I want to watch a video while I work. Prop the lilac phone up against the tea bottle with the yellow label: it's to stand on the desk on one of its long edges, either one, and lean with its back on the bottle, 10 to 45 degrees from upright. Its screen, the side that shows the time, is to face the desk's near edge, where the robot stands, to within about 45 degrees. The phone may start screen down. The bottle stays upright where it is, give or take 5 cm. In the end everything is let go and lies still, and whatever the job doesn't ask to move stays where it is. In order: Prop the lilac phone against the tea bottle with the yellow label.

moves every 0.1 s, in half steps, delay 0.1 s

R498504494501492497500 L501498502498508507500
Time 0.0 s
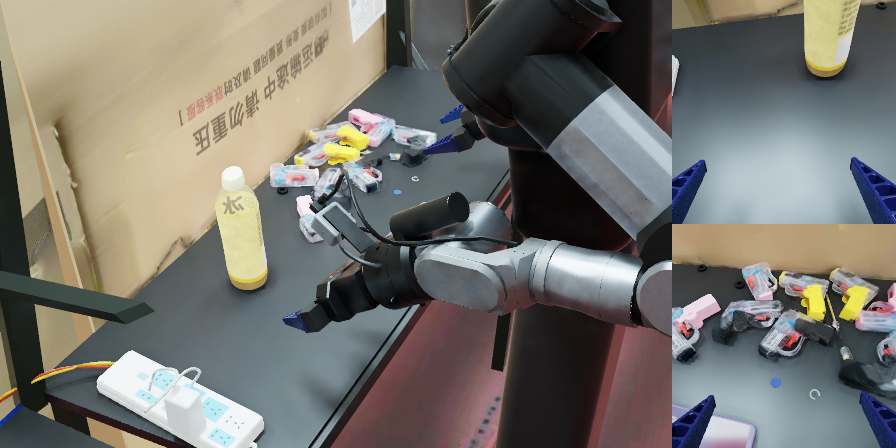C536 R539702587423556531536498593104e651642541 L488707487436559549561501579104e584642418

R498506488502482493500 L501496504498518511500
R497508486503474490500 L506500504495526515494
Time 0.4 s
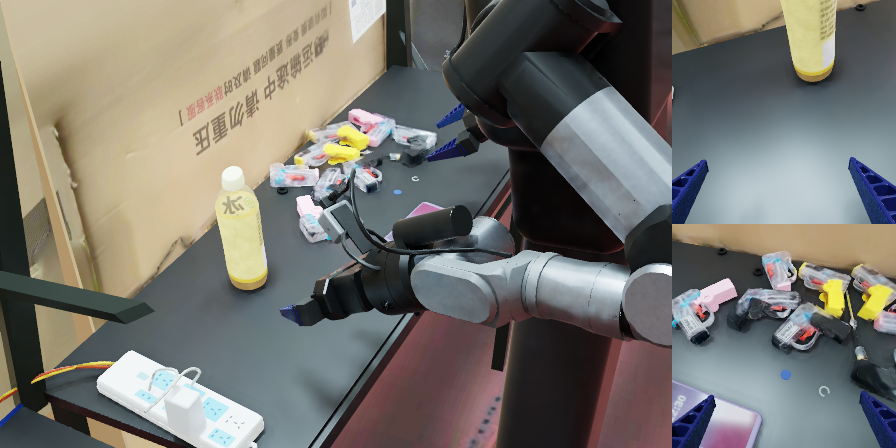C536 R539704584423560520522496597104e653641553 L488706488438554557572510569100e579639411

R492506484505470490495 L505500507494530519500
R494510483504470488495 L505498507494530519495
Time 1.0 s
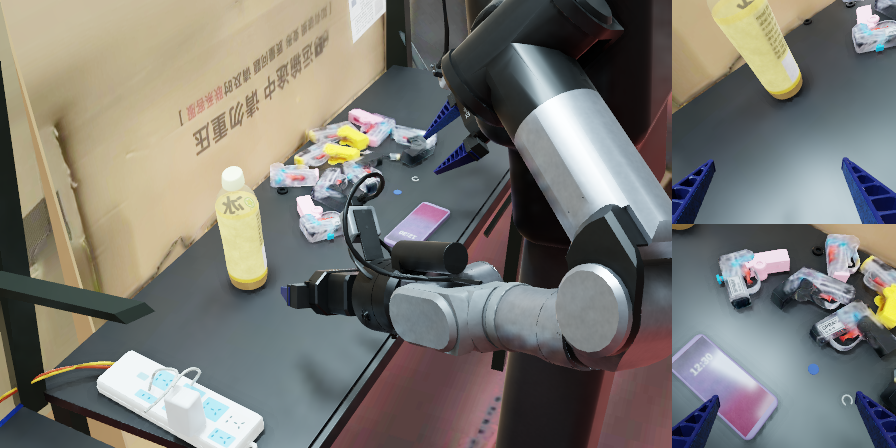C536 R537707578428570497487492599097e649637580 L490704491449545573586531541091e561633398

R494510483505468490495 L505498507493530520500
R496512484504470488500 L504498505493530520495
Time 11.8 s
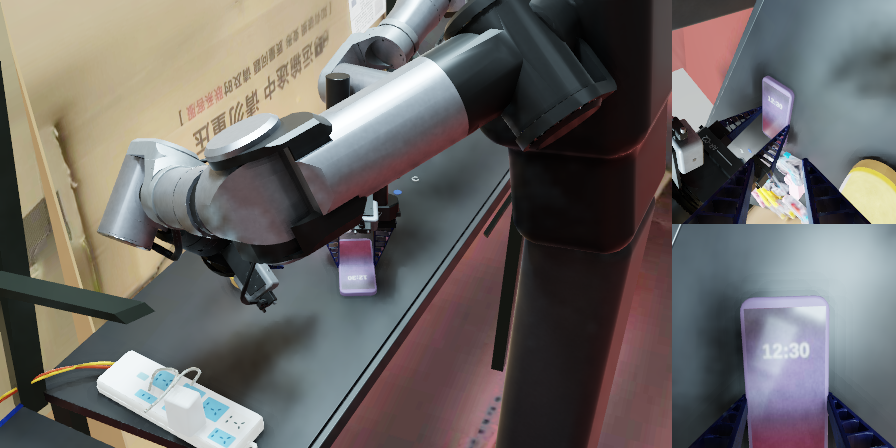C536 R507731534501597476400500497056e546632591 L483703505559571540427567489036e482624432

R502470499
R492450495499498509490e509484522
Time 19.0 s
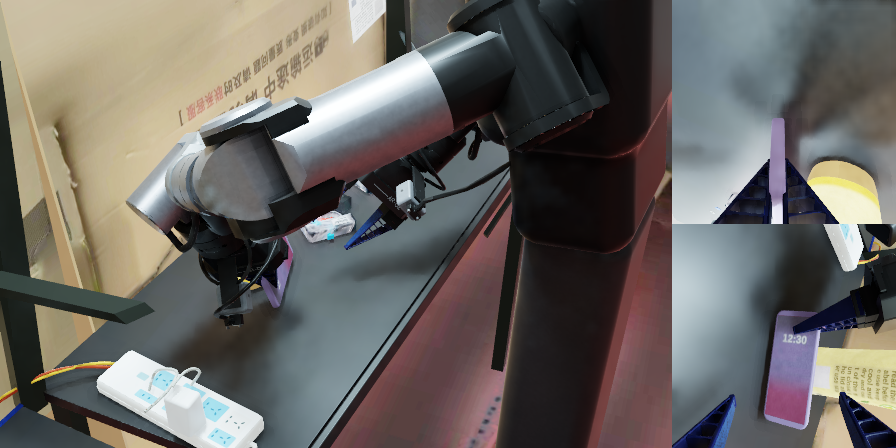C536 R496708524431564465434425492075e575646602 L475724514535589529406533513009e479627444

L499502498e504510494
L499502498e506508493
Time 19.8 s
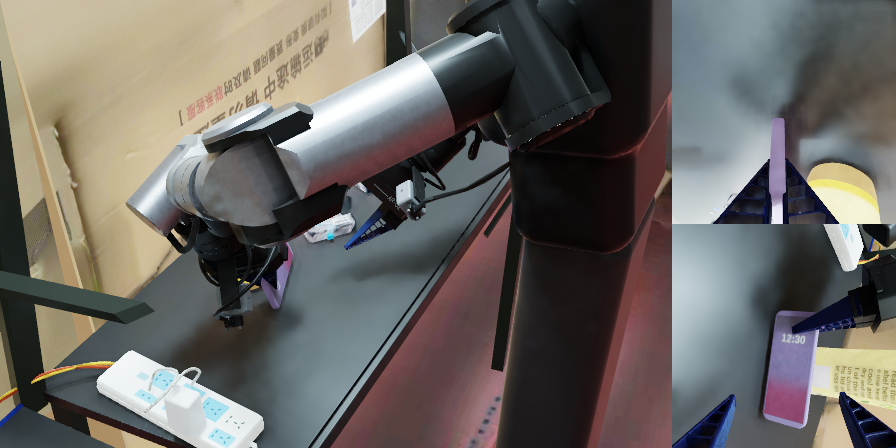C536 R496708524431564465434425492075e575646602 L475725513535589529406533513009e480628443

hold
hold
L500500500501500502520
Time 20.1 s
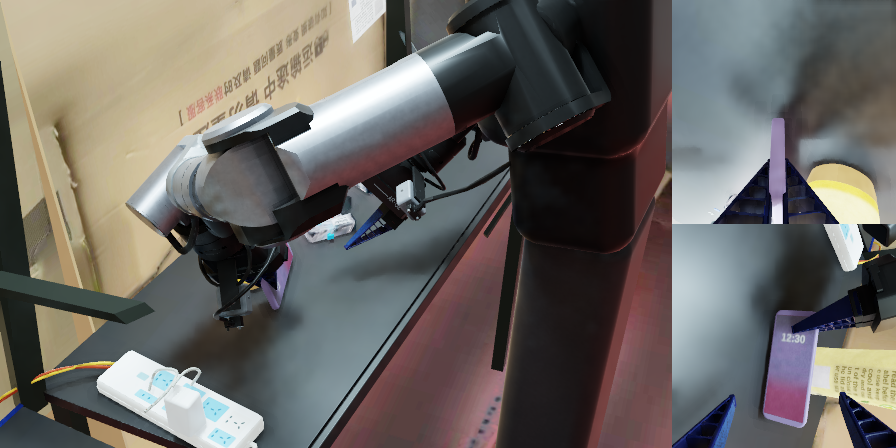C536 R496708524431564465434425492075e575646602 L475725513535589529406533513009e480628443

L500500500501500502520
L502500499500500500515
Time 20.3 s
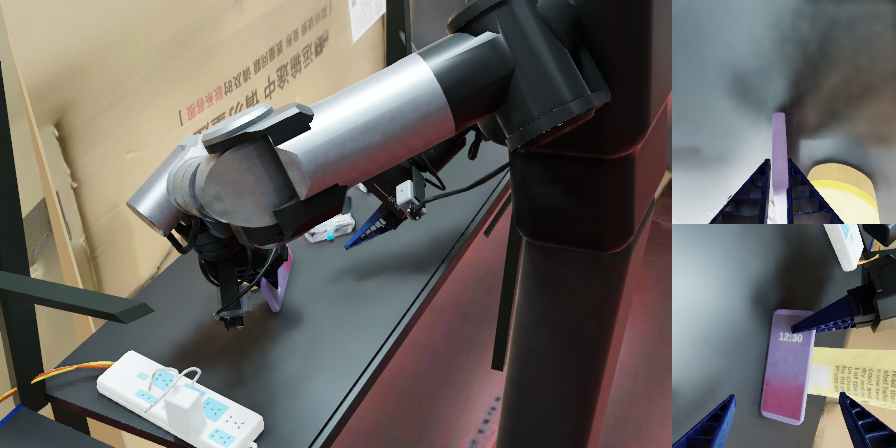C536 R496708524431564465434425492075e575646602 L475725513535589529406532513019e480628443

hold
hold
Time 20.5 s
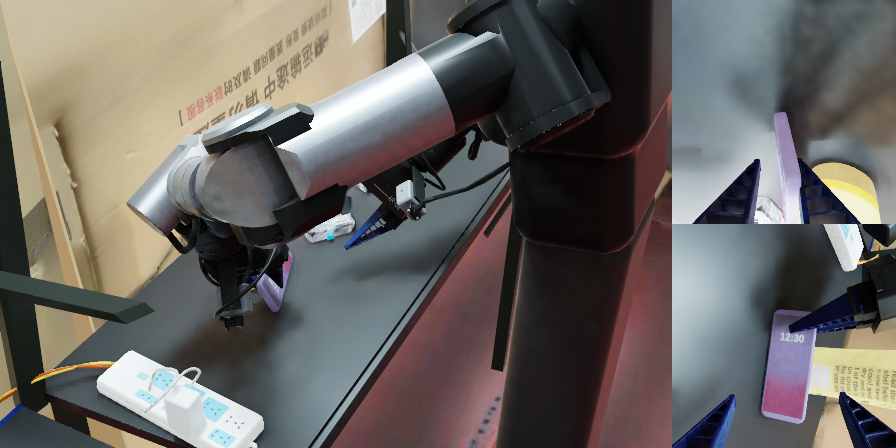C536 R496708524431564465434425492075e575646602 L475725513535589529406532513028e480628443

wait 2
L496488495
L490476491
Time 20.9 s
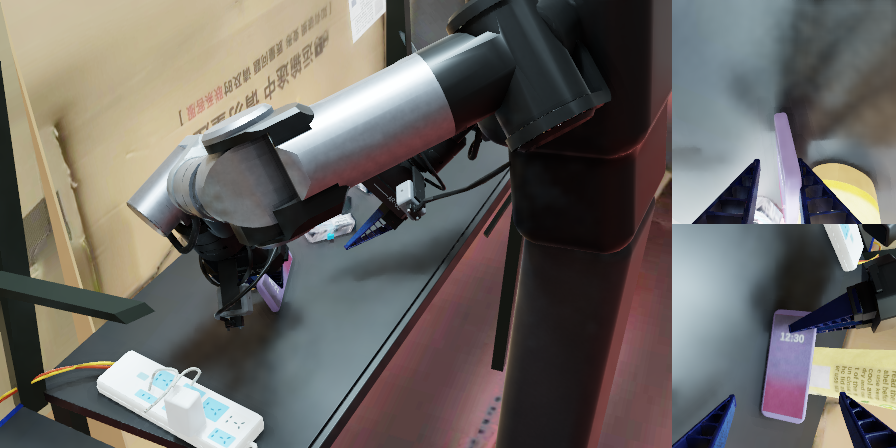C536 R496708524431564465434425492075e575646602 L475724513535589529406532513028e480628443

L481454488
L477440485
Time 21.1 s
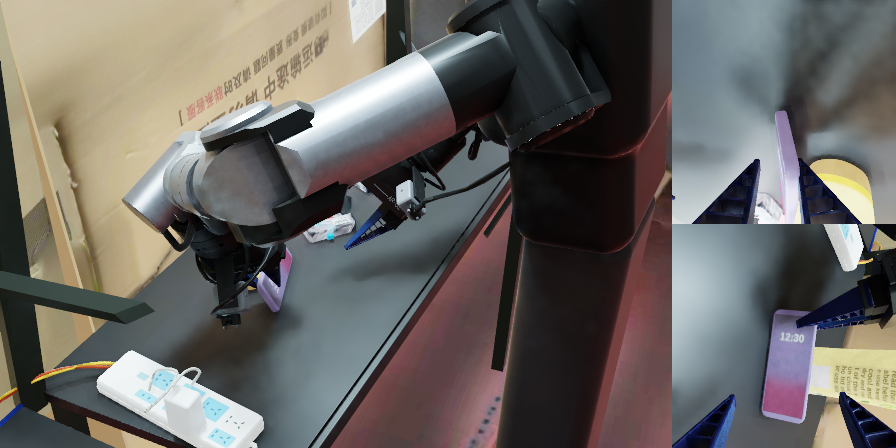C536 R496708524431564465434425492075e575646602 L474721512535589529406533512028e479626441

L475436484
L477440485
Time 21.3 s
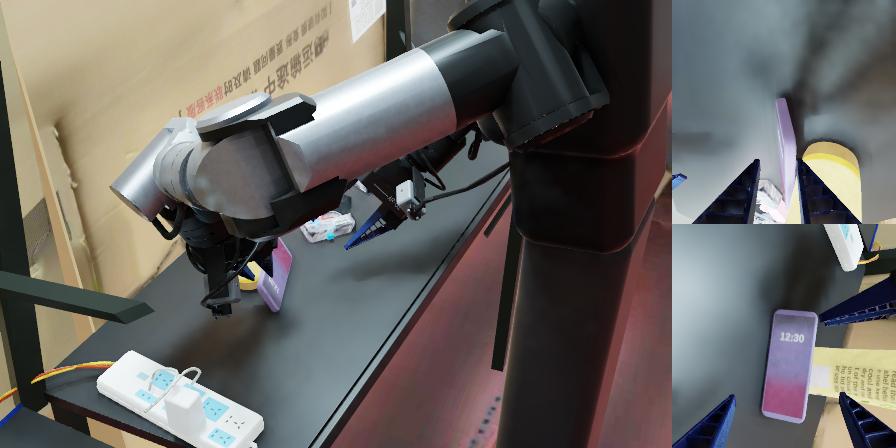C536 R496708524431564465434425492075e575646602 L471715510535589529406533512028e479622439

L487464494
L496488501
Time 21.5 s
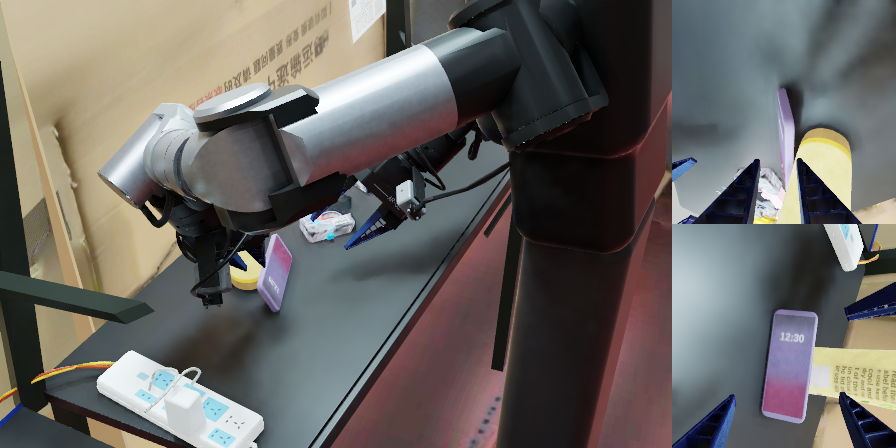C536 R496708524431564465434425492075e575646602 L469710508535589529406532512028e478619437

hold
hold
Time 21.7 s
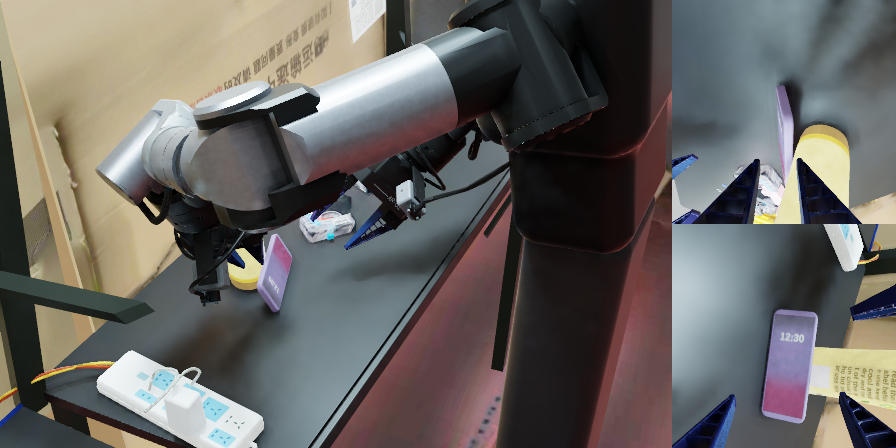C536 R496708524431564465434425492075e575646602 L469709508534589529406532512028e478619437

hold
hold
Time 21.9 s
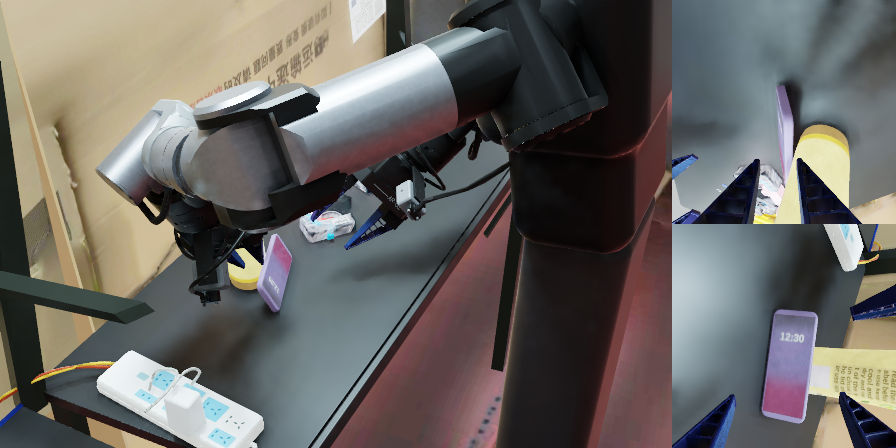C536 R496708524431564465434425492075e575646602 L469709508534589529406532513028e478619437

hold
hold
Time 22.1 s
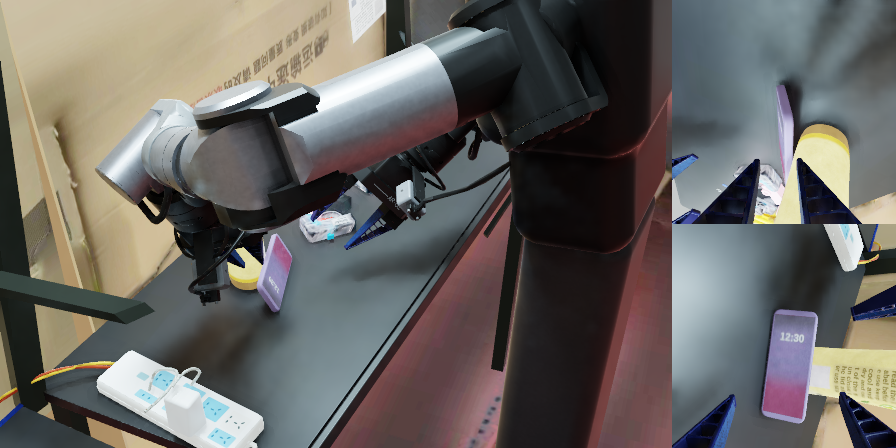C536 R496708524431564465434425492075e575646602 L469709508534589529406532513028e478619437

hold
hold
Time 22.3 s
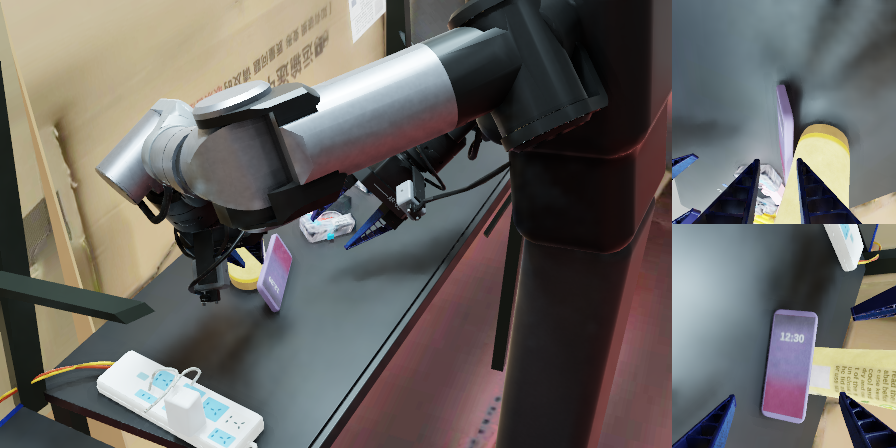C536 R496708524431564465434425492075e575646602 L469709508535589529406532513028e478619437

hold
hold
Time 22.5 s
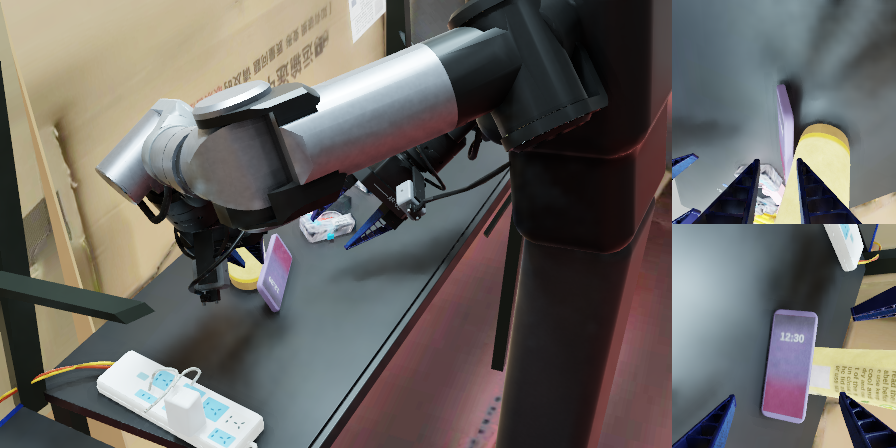C536 R496708524431564465434425492075e575646602 L469709508535589529406532513028e478619437

hold
hold
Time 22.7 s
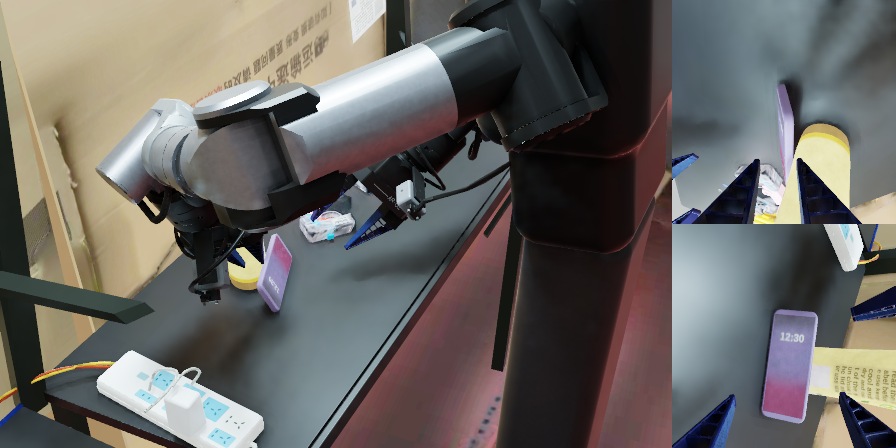C536 R496708524431564465434425492075e575646602 L469709508535589529406532513028e478619437

done
